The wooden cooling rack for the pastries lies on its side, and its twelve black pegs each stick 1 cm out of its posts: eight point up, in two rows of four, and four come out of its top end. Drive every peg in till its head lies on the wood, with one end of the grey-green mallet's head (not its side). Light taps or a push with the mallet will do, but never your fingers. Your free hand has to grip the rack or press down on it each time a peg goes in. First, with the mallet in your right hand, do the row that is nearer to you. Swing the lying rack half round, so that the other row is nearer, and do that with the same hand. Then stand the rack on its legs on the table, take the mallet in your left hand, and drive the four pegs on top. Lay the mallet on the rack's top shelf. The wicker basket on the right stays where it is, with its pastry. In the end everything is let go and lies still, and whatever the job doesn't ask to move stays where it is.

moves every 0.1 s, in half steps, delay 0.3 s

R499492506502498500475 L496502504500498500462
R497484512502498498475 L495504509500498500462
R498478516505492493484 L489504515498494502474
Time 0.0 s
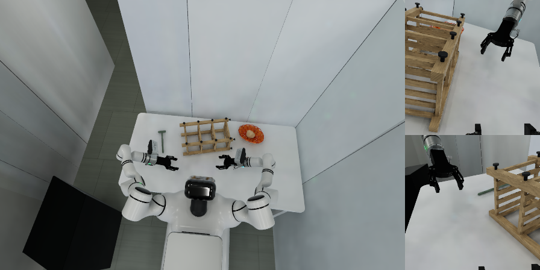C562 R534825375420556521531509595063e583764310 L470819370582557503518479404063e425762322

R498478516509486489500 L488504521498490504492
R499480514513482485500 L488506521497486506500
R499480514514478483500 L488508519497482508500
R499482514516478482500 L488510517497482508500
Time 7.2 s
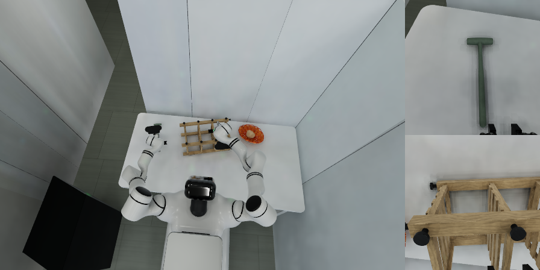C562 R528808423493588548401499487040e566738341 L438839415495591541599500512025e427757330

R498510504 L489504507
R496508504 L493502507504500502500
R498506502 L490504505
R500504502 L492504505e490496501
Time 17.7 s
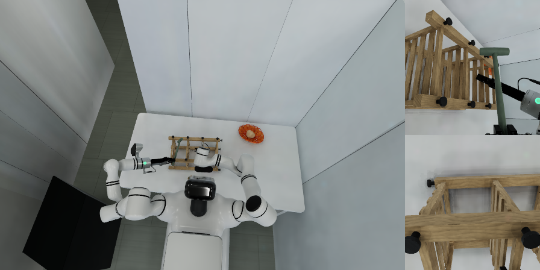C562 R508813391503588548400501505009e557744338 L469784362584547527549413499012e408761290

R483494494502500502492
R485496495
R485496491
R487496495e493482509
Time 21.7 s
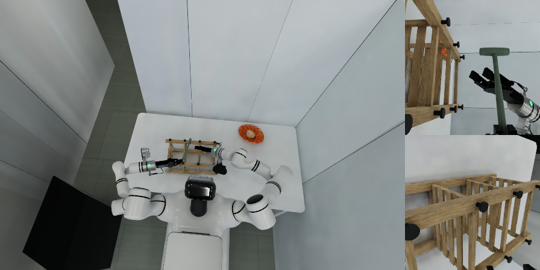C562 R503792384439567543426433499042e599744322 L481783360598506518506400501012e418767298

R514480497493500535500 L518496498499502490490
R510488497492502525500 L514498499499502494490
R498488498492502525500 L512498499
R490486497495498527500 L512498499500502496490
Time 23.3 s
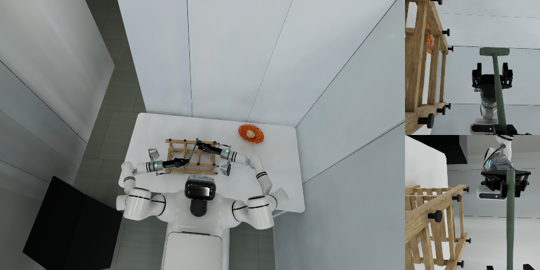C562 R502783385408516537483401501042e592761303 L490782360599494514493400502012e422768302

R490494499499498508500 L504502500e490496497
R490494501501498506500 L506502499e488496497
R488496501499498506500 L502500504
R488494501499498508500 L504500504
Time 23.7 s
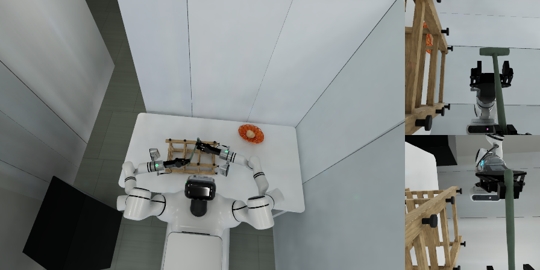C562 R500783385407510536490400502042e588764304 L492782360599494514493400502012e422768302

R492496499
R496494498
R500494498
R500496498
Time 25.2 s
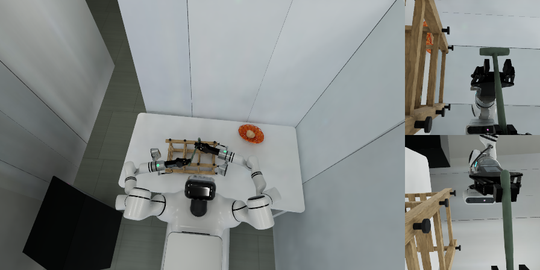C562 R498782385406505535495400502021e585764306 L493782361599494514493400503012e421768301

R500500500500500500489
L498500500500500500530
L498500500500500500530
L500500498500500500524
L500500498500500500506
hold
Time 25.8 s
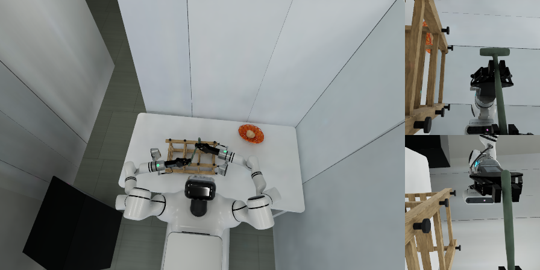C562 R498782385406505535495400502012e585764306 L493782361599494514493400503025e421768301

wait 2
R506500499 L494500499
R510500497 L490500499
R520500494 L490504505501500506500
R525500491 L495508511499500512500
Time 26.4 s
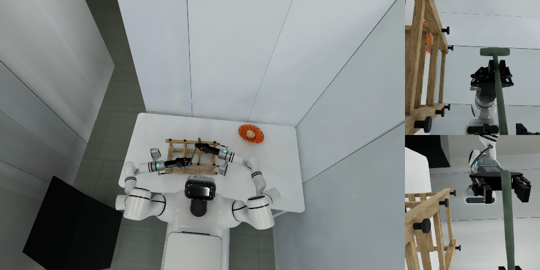C562 R498782385406505535495400502012e586764305 L492782361599494514493400503040e421768301

R527500491 L504512518500502520500
R527500491 L510516519501504526500
R525502488500500496490 L512516521501504532500
R523504484 L512516521499504534500
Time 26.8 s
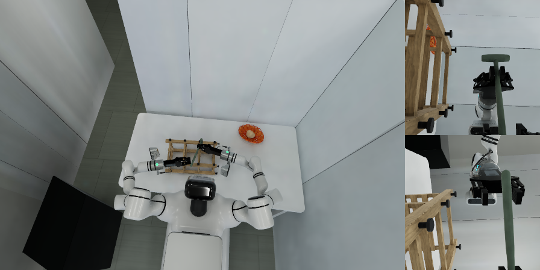C562 R501782384406505535495400502012e587764304 L491783362599500514499400503040e419767302

R520508480499500494490 L512514523502504536500
R518512476 L512514523502504536500
R518512478498498496490 L512514523502504536500
R516512476497498494490 L510514523502504536500
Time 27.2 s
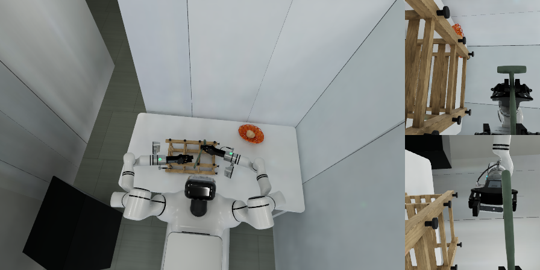C562 R506782381406506535494400502012e590764301 L494787366597522511522402504040e416764304

R514510477 L512512523504506536500
R516512476498500496490 L512512523504506536500
R516514474497500494490 L512510523504506536500
R514512475 L512510523502506536500
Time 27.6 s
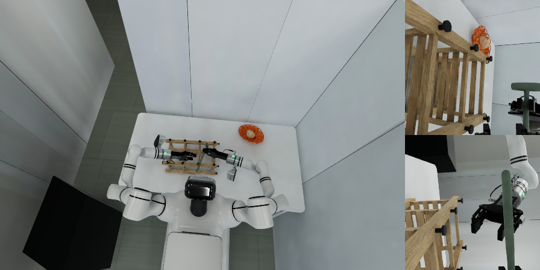C562 R509783377406509534491400503012e593763297 L496790370588546508546411505040e412760312

R514514475498498496490 L514510523502506536500
R512514475497498494490 L514510523504508536500
R512512475 L514510523504508536500
R512512475498500496490 L512512523502506536500
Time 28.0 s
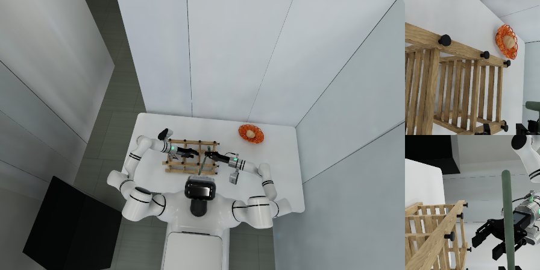C562 R512785372407512534489401504012e595763292 L499793374574567505567426504040e413753325

R512512475498498496490 L514510521501506534500
R510512477498498496490 L514508519501506532500
R508510483 L511504513502504522500
R506508483498500496490 L511506511502504518500
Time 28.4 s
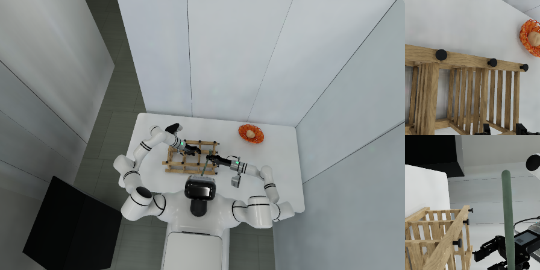C562 R514787368407514533486401505012e597762288 L501796378554584503584446501040e421744339

R506508483 L507512509498502522500
R508510483 L511508509500504522500
R505508487 L511502505501504514500
R503506490500498496490 L507504505499502512500
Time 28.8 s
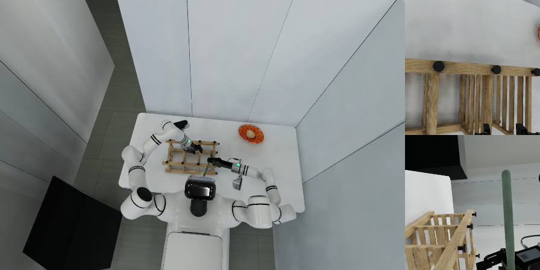C562 R516788364407516532485401506012e598761285 L502799381539592502592461499040e430737347

R505506487 L503508506500502516500
R507508487 L507508505502504516500
R505508487 L508508503499502514500
R503506490 L504506504499502512500
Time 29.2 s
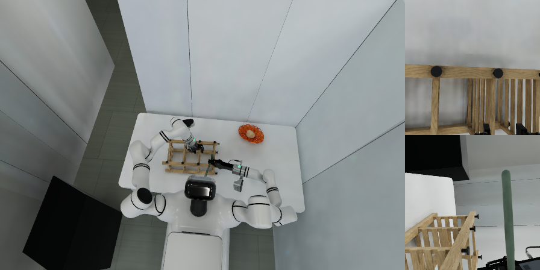C562 R517789362407517532483402506012e598761283 L503800383528596501596472498040e439733351

R503504490498498496490 L504504502501502510500
R503504490 L502508500501502512500
R503506492 L502510498499502514500
R503508492 L502508500499502512500
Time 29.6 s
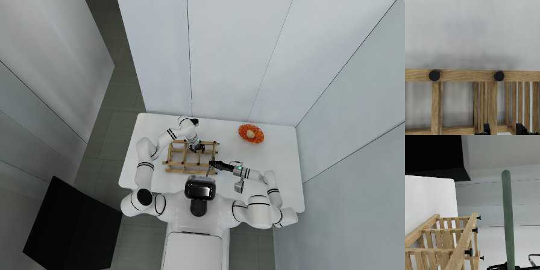C562 R518789360407518532483402506012e599761282 L504802383519598501598481497040e446729353

R503506490 L502508500499504512500
R501504492 L502504500501502508500
R501504492500500498490 L504504498501502508500
R503506492500500496490 L500508500499502510500
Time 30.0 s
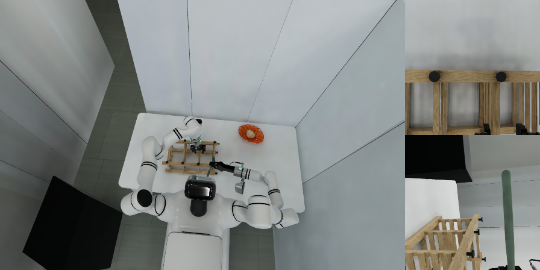C562 R519790359407519532482402507012e599760281 L503804384510599500599490496040e453727353

R505508491 L502508498499502510500
R505506491 L504508498501502510500
R501504494 L502504500501502506500
R500504496
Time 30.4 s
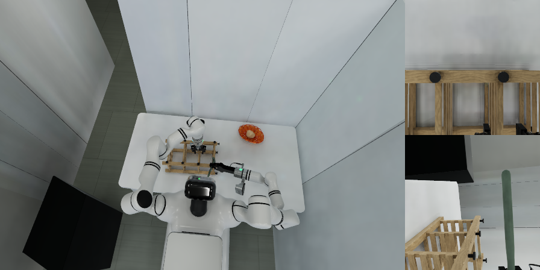C562 R519790358407520532481402506012e600760280 L503805384504600500600496495040e458726352

R500504496
R500504496e509494505
R500502498e509494505
hold
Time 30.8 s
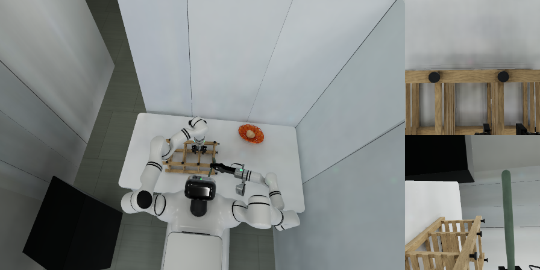C562 R520791357408521532480402507012e600760279 L503806383500600500600500494040e461725352

hold
hold
hold
L500506500
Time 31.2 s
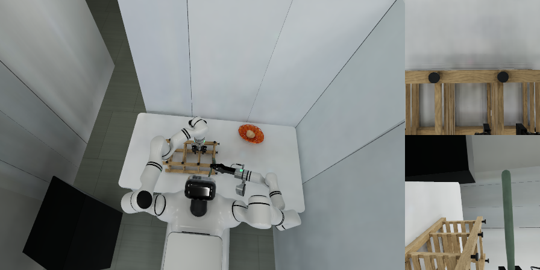C562 R520791357407521531480402507012e601759279 L503806383500600500600500494040e462725352

L500512500
L500516498
L498514498
L498512498
L496512498
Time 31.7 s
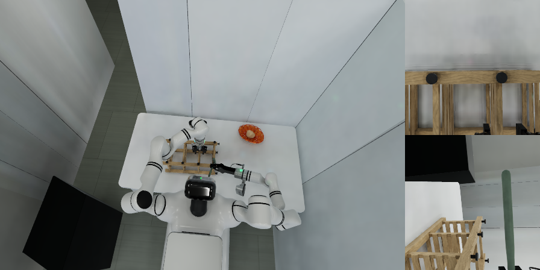C562 R520791357407521532480402507012e601759279 L504807384500600500600500494040e462725352

L496514498
L498512500
L500512500
L498508498
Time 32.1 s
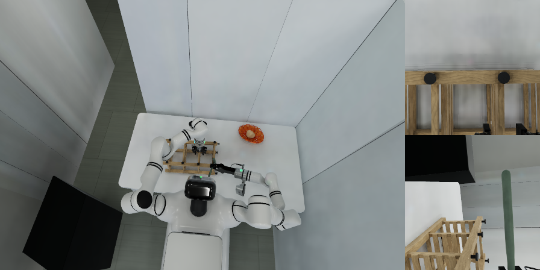C562 R520791357407521532480402507012e601759279 L504809384500600500600500494040e462726351

L498508498
L498510498
L498512498
L498512498
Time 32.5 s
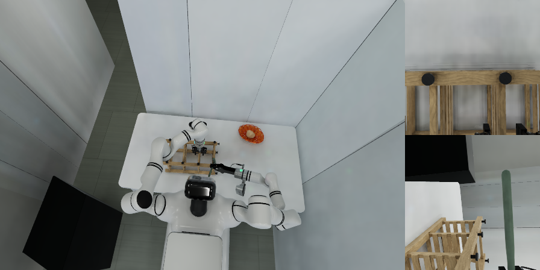C562 R520791357407521532480402507012e601759279 L504811384500600500600500494040e462727351

L498512500
L498510500
L498506498
hold
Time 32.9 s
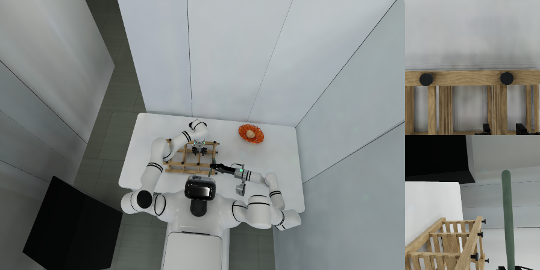C562 R520791357407521532480402507012e601759279 L504813384500600500600500494040e462728351

hold
hold
L498502498500500502461
L500500498500500500461
L500500500500500500474
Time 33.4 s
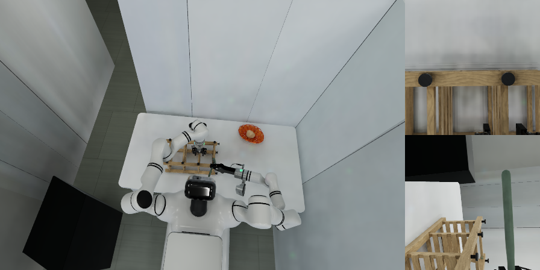C562 R520791357407521532480402507012e601759279 L504814384500600500600500494040e462728351

L498500500500498500493
L500500500500498500492
L500500502500500500492
hold
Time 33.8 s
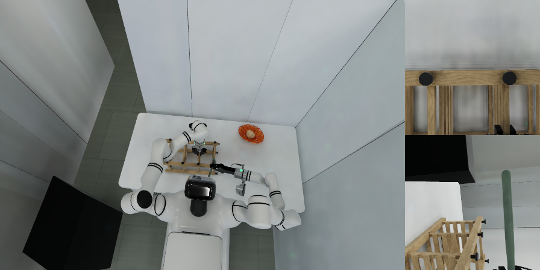C562 R520791357407521532480402507012e601759279 L504814383500600500600500494009e462729351

hold
hold
hold
R500524500
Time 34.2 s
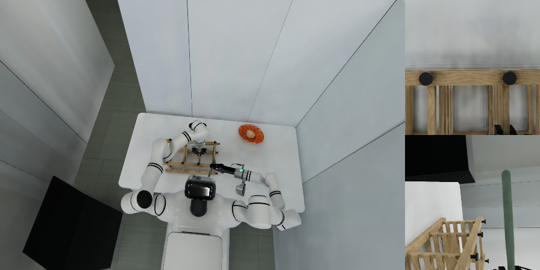C562 R520791357407521532480402507012e600759279 L504814383500600500600500494009e462728351

R500548500
R498552496
R500544496
R500524496
R498508498
R466474499
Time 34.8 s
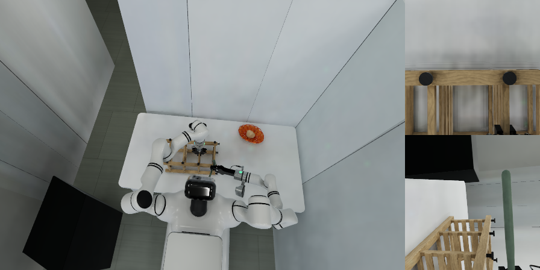C562 R520800357408521532480402506012e598761281 L504814383500600500600500494009e462728351

R432438503
R424454503
R432494505
R432508503
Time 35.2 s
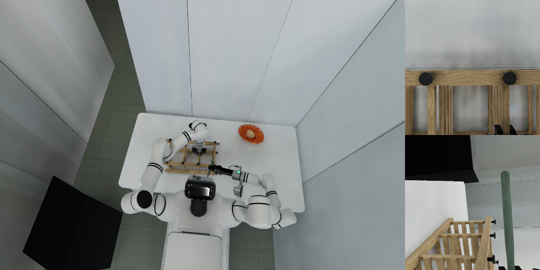C562 R515797357407521531480402508012e597762281 L504814383500600500600500494009e463728351

R438512504e459526510
R446524503e457526510
R470534501
R492540499
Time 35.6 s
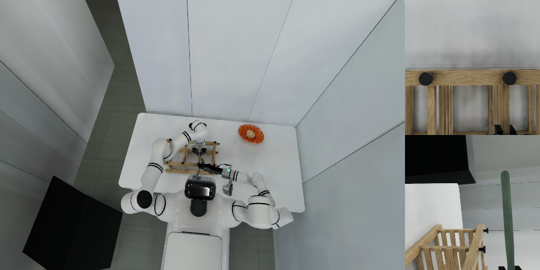C562 R501795357408522531480402507012e594764281 L504814383500600500600500494009e463728351

R502524500
R500508500
R468472503
R436438506
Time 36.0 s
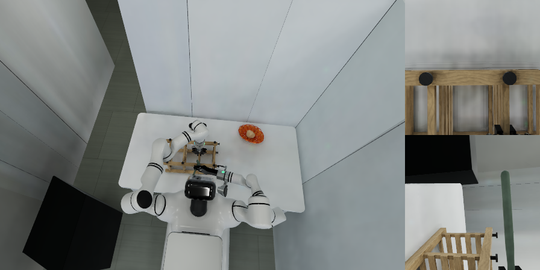C562 R496801358407521531480402506012e588767282 L504814383500600500600500494009e463728351

R422452504
R428492507
R430504505
R438510504
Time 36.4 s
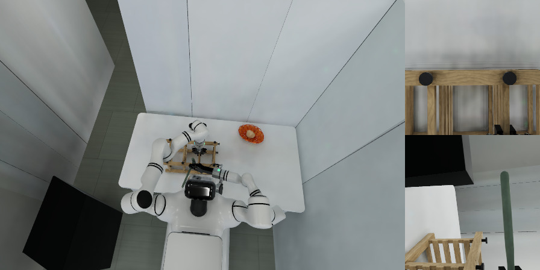C562 R488794358407521531481402508012e587768284 L504814383500600500600500494009e463728351

R446524503e472508527
R470534501e482504518
R494538499
R502524500
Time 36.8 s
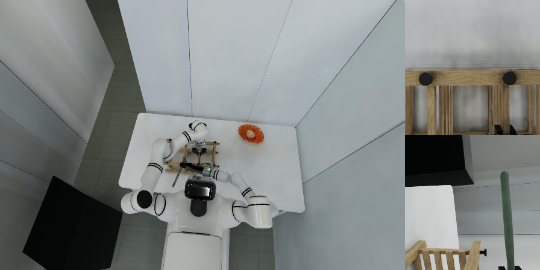C562 R475796359408522532480402507012e581770288 L504814383500600500600500494009e463728351

R502510500
R468472503
R436438506
R422450504506496499490
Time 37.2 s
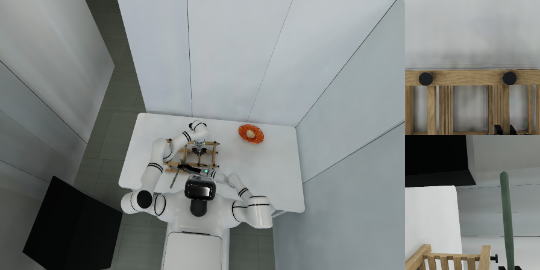C562 R473801359407521531480402506012e579771291 L504814383500600500600500494009e463728351

R426488507508498499490e474494561
R428504503e467494553
R436508502
R446520503
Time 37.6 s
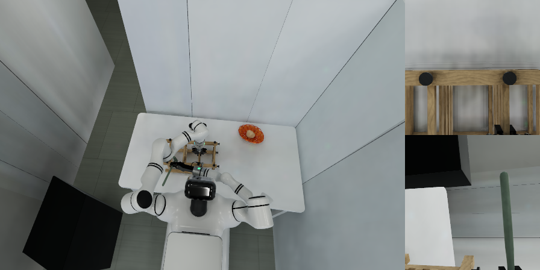C562 R461794360407521531480402507012e577770298 L504814383500600500600500494009e463728351

R470530499
R490534497e477506492
R502524500
R502510500
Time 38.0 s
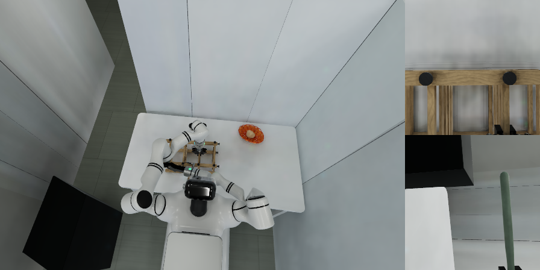C562 R450798361407521531479402505012e569770303 L504814383500600500600500494009e463728351

R520482500
R540456498
R562460502
R566482502
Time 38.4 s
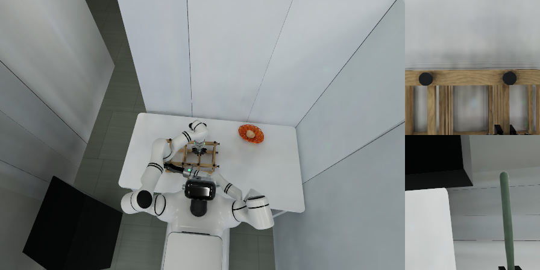C562 R450800360407520531481402507012e568770302 L504814383500600500600500494009e463728351

R560492500
R534494499
R526496499
R528492499
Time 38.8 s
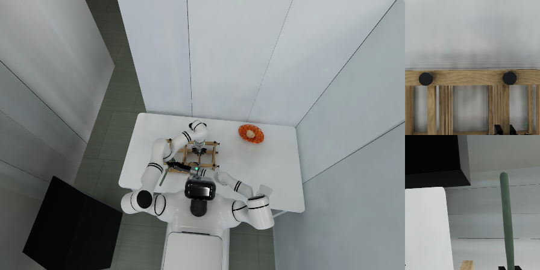C562 R461793360407520531481402506012e581766305 L504814383500600500600500494009e463728351

R530492501
R524494502
R518494500
R516494500
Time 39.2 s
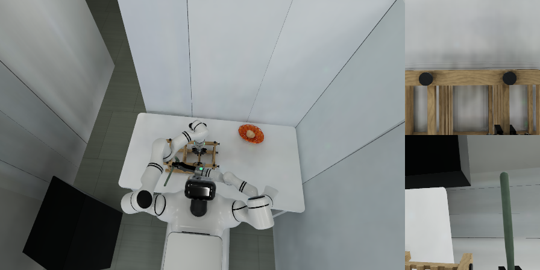C562 R466792359407521531480402506012e586765304 L504814383500600500600500494009e463728351

R514496501
R512496503
R512494501
R512494501
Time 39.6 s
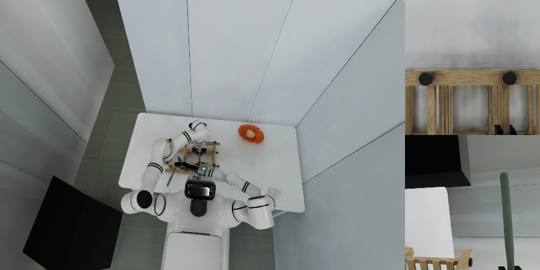C562 R470791359407521531480402506012e589764302 L504814383500600500600500494009e463728351

R510496501
R504498502
hold
hold
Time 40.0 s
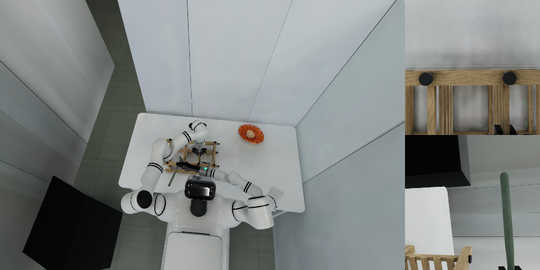C562 R472790359407521531480402506012e591763302 L504814383500600500600500494009e463728351

hold
L500494500500506500492
L500490500500512500492
L500488498500524500492
L504488496500536500492
L504490496498548500492
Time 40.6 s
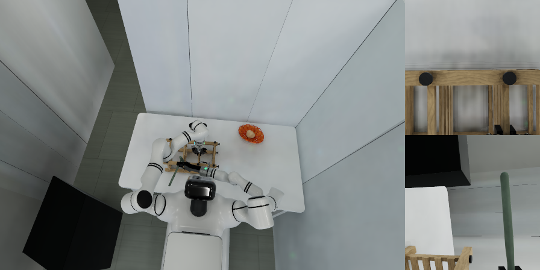C562 R472790359407521531480402506012e591763301 L503814384500600500600500491009e462728351

L504494496498556500492
L504496498500566498492
L504496498500574498492
L504496498498580498492
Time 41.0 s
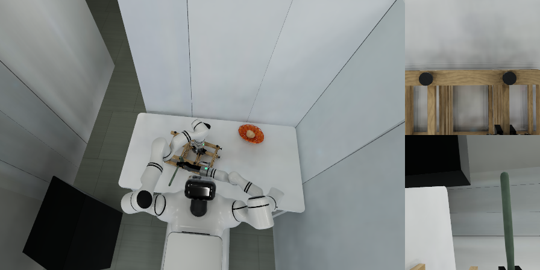C562 R472790359407521531480402506012e591763301 L503812384499600500592501462009e462727351

L502498496498586500492
L506496497500588500492
L506496497500588498492
L508494497500588498492
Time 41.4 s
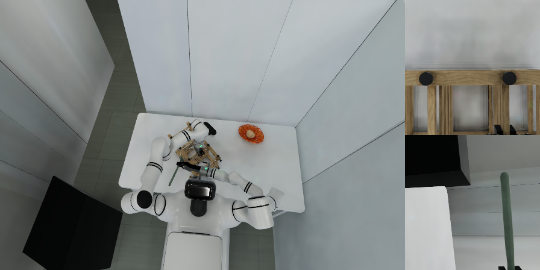C562 R472790359407521531480402506012e591763301 L503812384499600500555500417009e462727351

L506496497498588498492
L504496496498588500492
L506496497500588498492
L506496497500588498492
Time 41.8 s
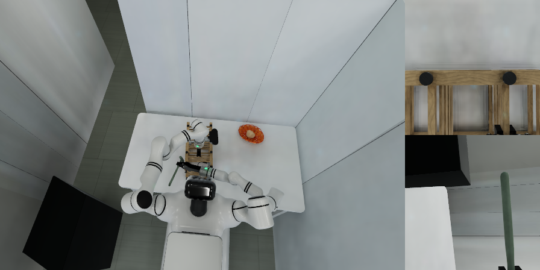C562 R472790359407521531480402506012e591763301 L503812384499600500490500400009e461726352

L506496497498588498492
L504496496498582500492
L508496497500576498492
L508496497500568498492
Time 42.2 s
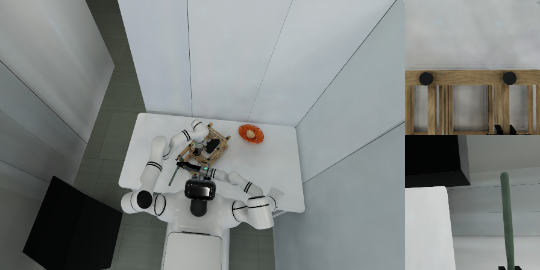C562 R472790359407521531480402506012e591763301 L503812384499600500429500429009e461725352

L508496497498560498492
L506500495498550498492
L508504495500540498492e502510498
L507506493498526498492
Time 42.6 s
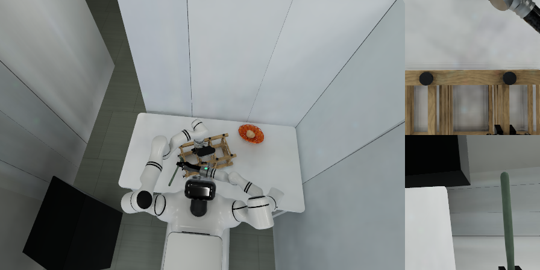C562 R472790359407521531480402506012e591763301 L503812384499600501403499478009e461724352

L503506494498516498492
L505504493498508498492
L505504493
L505502493
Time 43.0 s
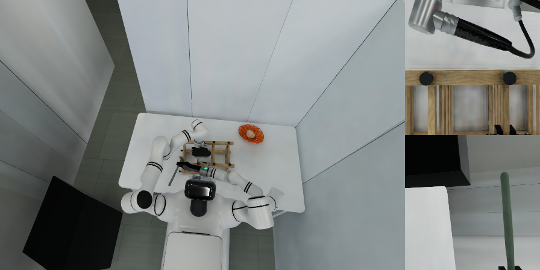C562 R472790359407521531480402506012e591763301 L503813384499600501400499503009e462725352

L505500493
L505500493
L505500493
L505500493
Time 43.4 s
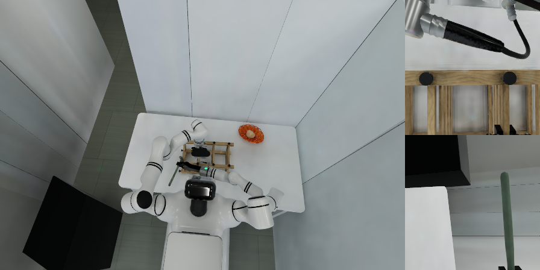C562 R472790359407521531480402506012e591763301 L503814384499600501400499506009e462726352

L504500496
L504500496
L502500498
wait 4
R496526500498500502490
R492552501
R496556496494500505490
R499544494
